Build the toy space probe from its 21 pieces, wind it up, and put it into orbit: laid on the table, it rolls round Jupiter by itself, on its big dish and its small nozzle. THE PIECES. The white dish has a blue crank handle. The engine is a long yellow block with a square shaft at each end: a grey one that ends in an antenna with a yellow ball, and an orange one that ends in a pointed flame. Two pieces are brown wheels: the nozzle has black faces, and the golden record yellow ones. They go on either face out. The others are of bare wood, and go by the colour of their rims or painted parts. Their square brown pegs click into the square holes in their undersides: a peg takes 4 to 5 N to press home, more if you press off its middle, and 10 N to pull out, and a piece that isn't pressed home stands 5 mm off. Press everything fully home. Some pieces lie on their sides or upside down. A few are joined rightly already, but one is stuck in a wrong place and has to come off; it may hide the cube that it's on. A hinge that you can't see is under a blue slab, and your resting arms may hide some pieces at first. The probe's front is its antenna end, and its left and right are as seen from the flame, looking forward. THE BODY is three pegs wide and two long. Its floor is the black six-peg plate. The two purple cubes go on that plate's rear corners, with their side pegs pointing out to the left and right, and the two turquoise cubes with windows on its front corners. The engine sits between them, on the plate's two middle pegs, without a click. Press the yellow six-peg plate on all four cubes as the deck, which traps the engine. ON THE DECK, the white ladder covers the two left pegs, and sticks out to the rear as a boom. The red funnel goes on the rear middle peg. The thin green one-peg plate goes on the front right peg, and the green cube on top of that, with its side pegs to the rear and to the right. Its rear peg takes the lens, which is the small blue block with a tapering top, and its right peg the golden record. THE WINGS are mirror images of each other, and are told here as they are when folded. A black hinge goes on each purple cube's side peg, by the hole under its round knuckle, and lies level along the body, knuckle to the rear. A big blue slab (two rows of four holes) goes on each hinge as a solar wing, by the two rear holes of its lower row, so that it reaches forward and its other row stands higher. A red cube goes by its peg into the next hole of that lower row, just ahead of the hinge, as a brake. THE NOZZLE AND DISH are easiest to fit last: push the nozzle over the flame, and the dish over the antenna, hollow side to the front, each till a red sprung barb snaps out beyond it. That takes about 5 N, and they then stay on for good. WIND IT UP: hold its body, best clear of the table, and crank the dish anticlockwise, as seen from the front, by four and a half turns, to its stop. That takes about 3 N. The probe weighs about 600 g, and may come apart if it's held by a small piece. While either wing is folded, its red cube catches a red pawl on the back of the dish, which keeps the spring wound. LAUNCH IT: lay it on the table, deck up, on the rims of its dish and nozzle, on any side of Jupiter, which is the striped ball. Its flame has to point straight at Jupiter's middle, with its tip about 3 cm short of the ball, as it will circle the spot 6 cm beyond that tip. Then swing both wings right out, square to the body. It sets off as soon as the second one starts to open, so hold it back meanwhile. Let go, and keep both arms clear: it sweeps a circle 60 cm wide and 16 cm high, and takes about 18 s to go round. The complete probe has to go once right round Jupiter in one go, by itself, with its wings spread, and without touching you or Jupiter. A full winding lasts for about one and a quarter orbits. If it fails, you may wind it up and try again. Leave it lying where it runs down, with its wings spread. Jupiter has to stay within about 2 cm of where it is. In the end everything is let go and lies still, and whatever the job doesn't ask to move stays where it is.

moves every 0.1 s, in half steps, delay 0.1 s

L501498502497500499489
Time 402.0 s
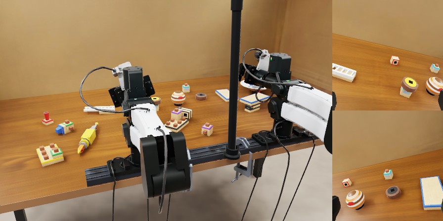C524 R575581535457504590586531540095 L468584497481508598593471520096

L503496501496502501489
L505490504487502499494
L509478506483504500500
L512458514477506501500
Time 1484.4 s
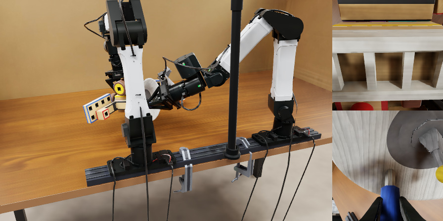C524 R484597484413547514546568557017 L463596505518598489586479453063

R518542502499500488490 L502490496
R518540502499500488490 L502490496
R519542504498500487490 L503490498
R519542504500500486490 L503492498
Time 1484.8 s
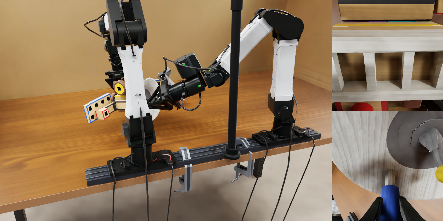C524 R484597484413547514546569556017 L463595505518598489586479453063

R519542504500500486490 L503492498
R519542504498500487490 L503492498
R518540502499500488490 L503492498
R519542504498500487490 L503492498
R519542504500500486490 L503492498
R519542504500500486490 L503492498
R519542504498500487490 L503492498
R519540504499502488490 L503494498
R519542504500500486490 L504496499
R521546505500500486490 L506498501
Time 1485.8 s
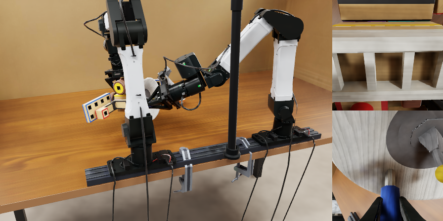C524 R484596484412546514545569556017 L463595504518598490586480453063

R521544505500502486490 L506498501
R521544505500500486490 L506498501
R521544505500502486490 L506498501
R521544505500500486490 L506498501
R521544505500500486490 L506498501
R521544505500500486490 L506498501
R521544505500500486490 L504498502
R519544504500500486490 L504498502
R500500500500500500490 L500500500500500500490
hold
R502504503
R503506505
R503506508 L501504504
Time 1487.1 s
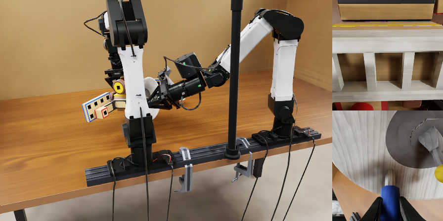C524 R484596483412546514545570555017 L463594504517598490586480452063

R503506508 L500506507
R502502511 L500508507502500499490
R503496512503500498490 L500510510
R503490515 L500510510
R504482517 L500510510
R504478517 L498510508
R504472517 L497510507
R511472512503500501524 L495510506
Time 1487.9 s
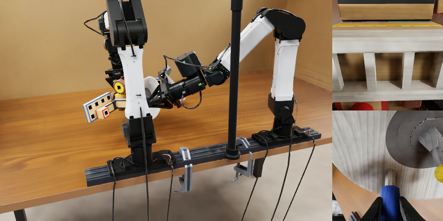C524 R484596484413547514546569555017 L464594504519598490585479452063

R519470506504500502524 L493510507
R526470502503502505518 L488512508499498506490
R529464497503500508500 L480516513502496511490
R531474496 L477516513502496513490
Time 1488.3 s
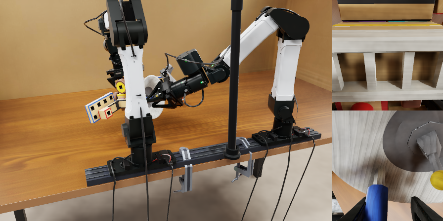C524 R487594483413548514547569556039 L466593504524597490583474451063

R524482496 L475516512500496514490
R524488496 L473518511498496516490
R524490496 L473518511498496516490
R528492495 L473518511498496516490
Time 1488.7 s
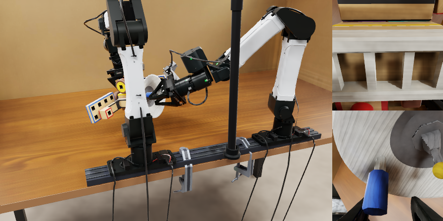C524 R489592482413546514545569556040 L466593504525596490583474450063

R527492496 L473518511498496516490
R520490501 L473518511498496516490
R514482500 L473520511498494516490
R513478498 L473518511498494516490
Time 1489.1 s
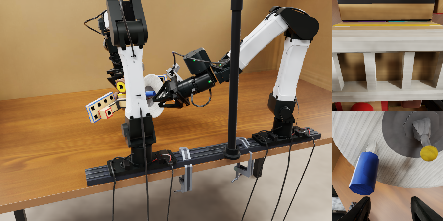C524 R492593481414548514547568557040 L466593504524597490583475450063

R513478498 L479516505496494512490
R511480502 L484516501495496511490
R509482503 L485514503496496508490
R508482502 L485514503496496508490
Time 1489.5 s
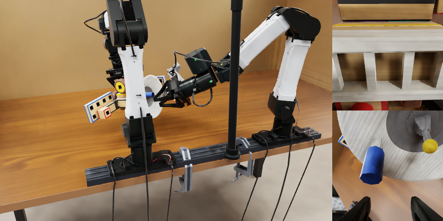C524 R493593481413548514547568557040 L465593505522597492583477450063

R507482503 L485514503496496508490
R507482503 L485514503496494508490
R507482503 L485514503496494508490
R507482503 L485514503496494508490
R508482502 L485514503496496508490
R507484503 L485514503496496508490
R504492502 L487514502496496508490
R503498501 L488514503497496507490
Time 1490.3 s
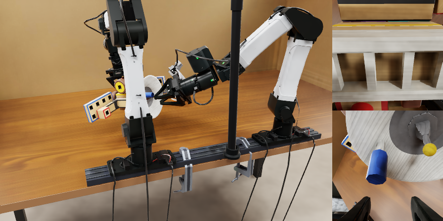C524 R493591481413547514546568557040 L465593505521597491584478450063

L488514503496496505490
L489514502496496505490
L489514502496496505490
L489514502496496505490
R503496501 L489514502496496505490
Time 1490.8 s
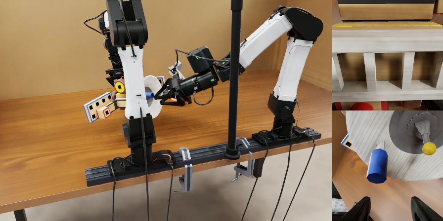C524 R493591481413547515546568557040 L464593505521597491584478450063

R502496499 L489514502496496505490
R500496500 L491512501496498505490
L493512500495498503490
L493512500
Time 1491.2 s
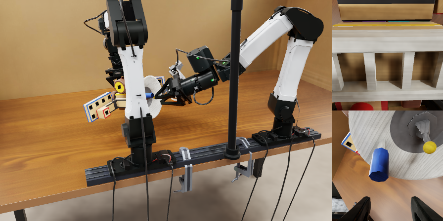C524 R494591481413546515546568557040 L464594505520598492584479451063

L493512500
L493512500
L493512500
L494512502
L496512501
L498508501
L498506501
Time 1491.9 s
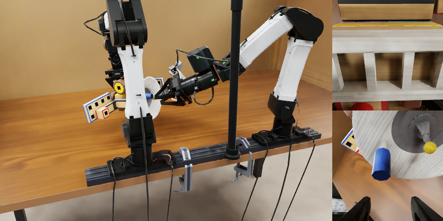C524 R494591481413547515546568557040 L463594505519598491585479452063

L499506498
L500504500
L500506500
L500506500
L500506500
L500506500
L500504500
L499504498
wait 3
L497502499499502503490
L493502500
L483498500500508510490
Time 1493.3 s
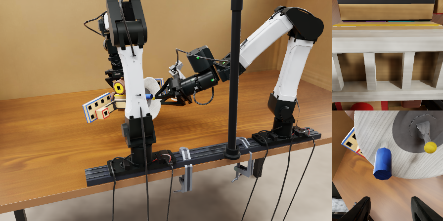C524 R494591481413546515546568557040 L463595505518598490585480452063

L474494501500514514490
L459488504499524523490
L447482507499530527490
L442476511497536531490
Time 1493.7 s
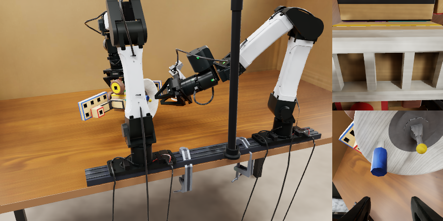C524 R494591481413546515546568557040 L459595505511599489584485447063

L442472508494542533490
R502492503500502500510 L447470512493546532490
R503484505498502501510 L454470514491548533490
R510460515495506503505 L466472521490550531490
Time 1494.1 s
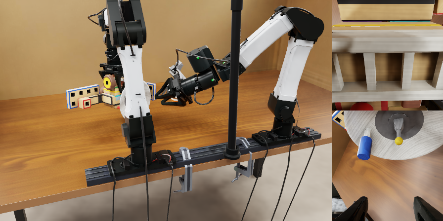C524 R494591481413547515547568557047 L453591508496599487575495434063

R514440524492508506500 L472472524489550530490
R518422536487512506500 L480474528488550525490
R519412550484516508500 L486476529489548522490
R515426540484514508500 L489478522491540518490
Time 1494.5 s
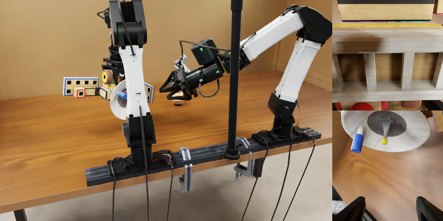C524 R498586484415550517551568553049 L451589512484598486560498420063

R524438542479514502500 L500482524490540517490
R534450547476516492500 L507482529490542517490
R524456539478514496500 L504484527493536514490
R522456533476516497500 L515488529492538513490
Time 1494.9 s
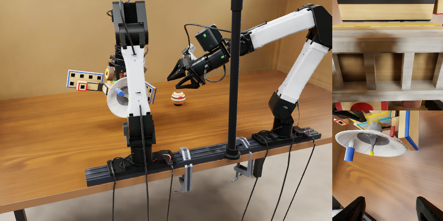C524 R506578493421557522560569540049 L454588518477596486541497409063

R534470535472518487500 L524488532491542511490
R541478540470522484500 L545494537491548508490
R536474536470522489500 L557500538491548504490
R520476523477516494500 L542498527491536504490
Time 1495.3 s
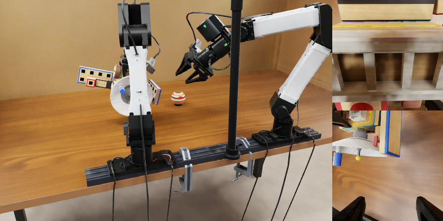C524 R515577499432569523573564523049 L462589523474596488522493403063

R517482518478514496500 L545502520493530500490
R521488517477516491500 L553506517492528496490
R522494519476516490500 L559506516494528495490
R517496518478516489500 L571510512495524489490
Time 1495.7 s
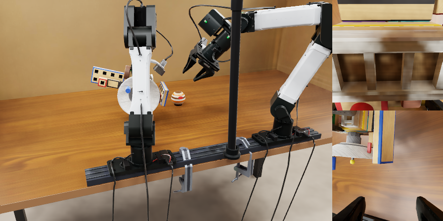C524 R521576502440577521580560509049 L472592527476596487506489401063

R516504516477516487500 L575514504493520486490
R516508516475516485500 L577514503493518483490
R513510515475516485500 L580516497492514481490
R510512515475516485500 L583516490490510478490
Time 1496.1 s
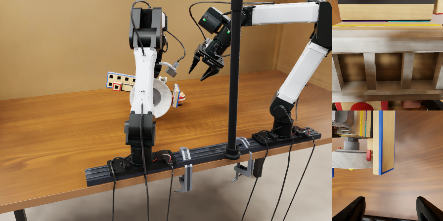C524 R527577504450585518586551496049 L485596528482597486495485401063

R507514514477516484500 L579516488490506478490
R505518514477516484500 L570516486491500480490
R499520513478514486500 L558514485490498482490
R496520512480512489500 L546510486491496487490
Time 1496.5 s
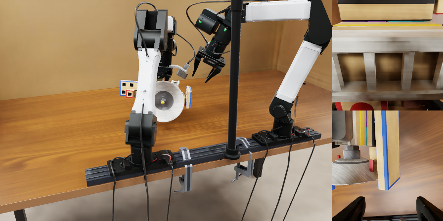C524 R530580505460591513590541485049 L496599527491598482490481402063

R495516511484510491500 L537512487490496490490
R495514511484510491500 L530512487490496492490
R494512509487508492500 L525512488491498494490
R492514510487508492500 L522510490491498494490
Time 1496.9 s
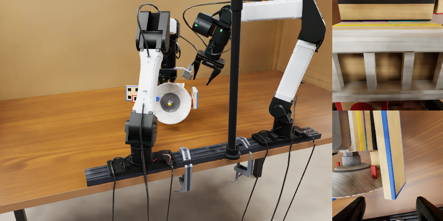C524 R532583507469595508592532477049 L502602525498597477490477403063

R492514510488508493500 L519508489491498494490
R492512510489508495500 L515510490491498497490
R491512508489506495500 L512510492492500498490
R490508507491504497500 L509506492493500497490
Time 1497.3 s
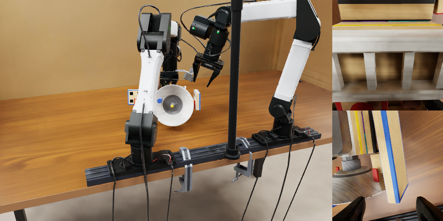C524 R532585507473596505592527473049 L503605525499597474491474404063

R490504507492504498500 L508502494
R492502506494504502500 L507496496
R490500507 L505496494
R492502506 L505496494
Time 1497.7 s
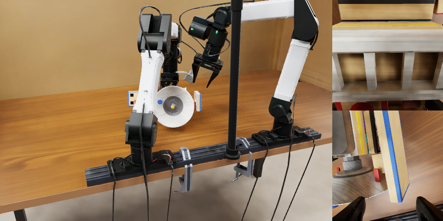C524 R532586507474597504593526472049 L504606525499596473491473404063

R493502504 L505496494
R493502504 L505496494
R493502504 L505496494
R493502504 L504496495
R493502504 L504496495
R493502504 L503496498
R492502503
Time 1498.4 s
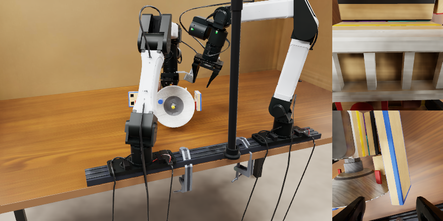C524 R532586508474596504592526471049 L504606524500596472491472404063

R494500502
R497498502
R497498502
hold
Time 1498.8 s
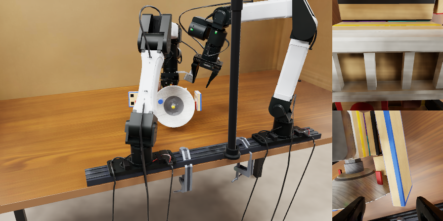C524 R532586508474597503592526470049 L504605524500596471491472405063

hold
hold
hold
hold
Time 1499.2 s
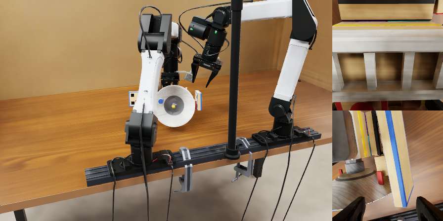C524 R531586508474596503592526470049 L505605524500596472491472405063

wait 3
R500502500 L500502500
R500504500 L500504500
R500508500 L500508500498500501490
R498514501 L500512500
R498522501 L502518499497500502490
R500530500 L502522499
R505542497 L502524499497498502490
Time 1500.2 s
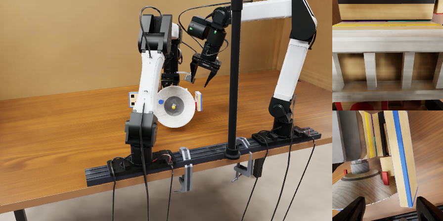C524 R530586509472596503591528470049 L505606524500596470491471405063

R508546494497500495500 L499526498
R508546494497500495500 L498528497495498503490
R508544494497500495500 L498528494495500503490
R508536494497500495500 L497524492495500503490
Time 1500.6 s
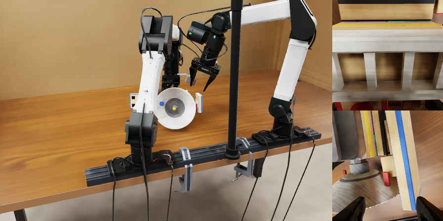C524 R530590509472596503591528470049 L505608525500595470491470405063

R508536494497502495500 L497524495
R508534494 L496524493
R510532493 L496524493
R510532493 L494526495
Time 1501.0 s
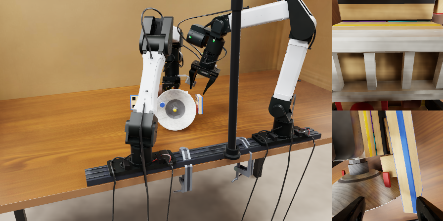C524 R529593509472596503591528470049 L506610525500596471491471405063

R507532493 L492526496496500505490
R509532492 L493526497
R510530490 L493524500
R510526490 L493524500501500504490
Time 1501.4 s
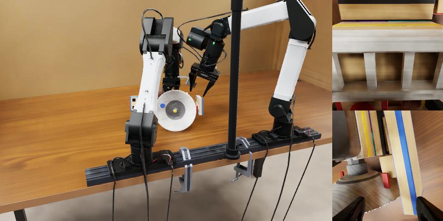C524 R529595509472596503591528469049 L506611525500595470492470405063

R509522492 L493526500
R509520492 L492524498
R509520492 L492524496
R509520492 L492524496
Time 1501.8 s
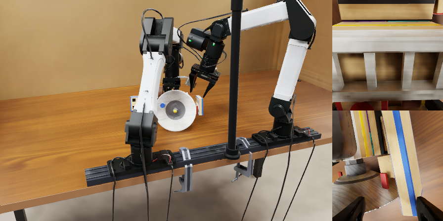C524 R530596509472596503591527469049 L506611526500595470492470405063

R507518493 L491524497
R507518493 L492524496
R507518493 L492524496
R507518493 L491524497
R507518493 L492524496
R507518493 L492524496
R507514493 L491524497
R504508495 L491524497
R501504497 L492524496
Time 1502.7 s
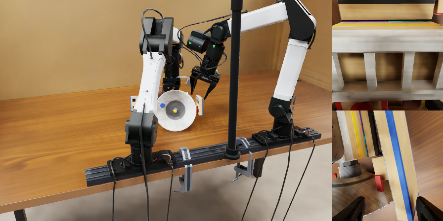C524 R531598508474596502591526469049 L506611526500596470492470405063

L492524496
L491524497
R502504499 L491522497
L492524496
L491524497
L492524496
L492524496
L491522497
L491524497
L492524496
R500502500 L491524497499502506490
R501504502 L491526497
R503510505502498499500 L490526500499502506490
R504514507 L490528500499502506490
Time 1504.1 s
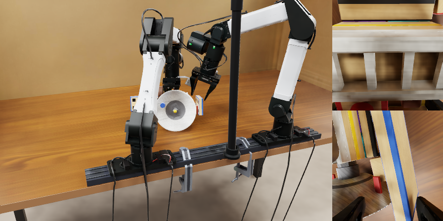C524 R531599508474596502591526469049 L506611526500596470492470405063

R505520504501496497500 L490528500499502506490
R507520503 L491530501499502506490
R507516503 L489530502499502506490
R504514502 L491530501499502506490
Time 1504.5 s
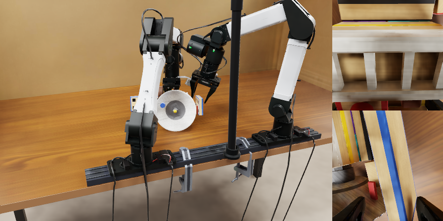C524 R531602508474597502592525469049 L506611526500596470492470405063

R503514501 L491530501499502506490
R503514501 L491530501499502506490
R503512501 L491530501499502506490
R502508499 L491530501499502506490
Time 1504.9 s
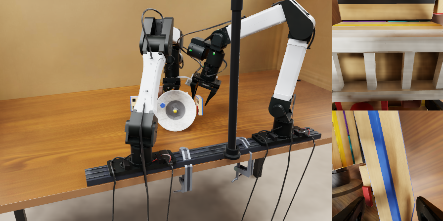C524 R531604508474597502592525470049 L506611526500596470492470405063

R502506499 L490528500499502506490
L490528500499502506490
L490528500499502506490
L490528500499502506490
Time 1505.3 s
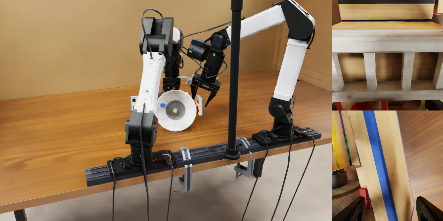C524 R532605508475597502592525470049 L506611526500596470492471405063

L490528500499502506490
L490528500499502506490
L490528500499502506490
L492528498499502506490
L492528498499502506490
L492528498499502506490
L492528498499502506490
L492528498499502506490
L492528498499502506490
R501498502 L492528498
L492528498
R507498503503496501500 L492528498499502506490
R512498504502494503500 L492528498
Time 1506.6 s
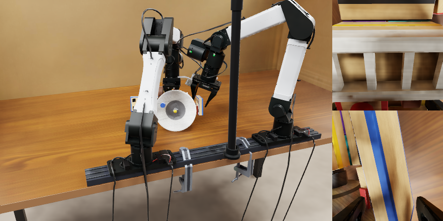C524 R532605508475597502592525470049 L506611526500596471492471405063

R522498507503484505500 L492528498
R525492512503478508500 L492528498
R527488515503466512500 L492528498
R532488515503458515500 L492528498497502507490
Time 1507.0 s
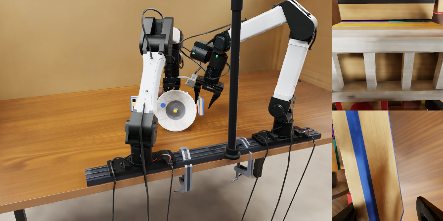C524 R535607509474597500594525478049 L506611526500596471492471405063

R535492515501452516500 L492528498497502507490
R533492514502446518500 L490528500497502507490
R531494513502442518500 L487528499497504507490
R530494511502440518500 L487526499498506508490
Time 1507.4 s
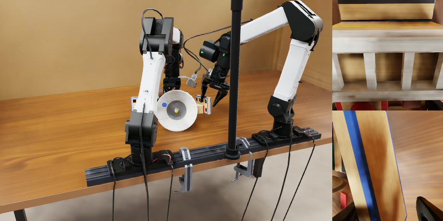C524 R540607513468595494595532497049 L507611526502596471494471405063

R527494515502440518500 L486526500498506508490
R525498515501440519500 L484526501498506508490
R521498520501440519500 L481526501498506508490
R514494527502440521500 L481526501498508508490
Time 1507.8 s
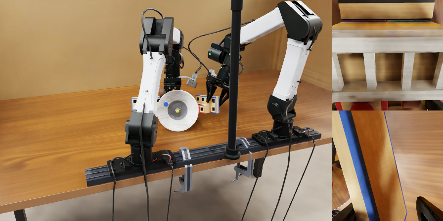C524 R547609515465592483590538521049 L507611526503596470494471405063

R508490533506440523500 L481526501498508508490
R506490537506440523500 L481526501498508508490
R505490540507440524500 L481526501498508508490
R503492544507442524500 L481526501498508508490
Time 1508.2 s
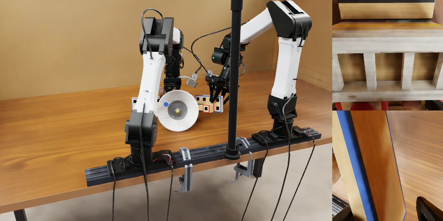C524 R550610518465590472581543540049 L507611526503596470494471405063

R502494545508442526500 L481526501498508508490
R500494546508442526500 L481526501498508508490
R497494548505444525500 L481526501498508508490
R495496547507448524500 L483526500498508508490
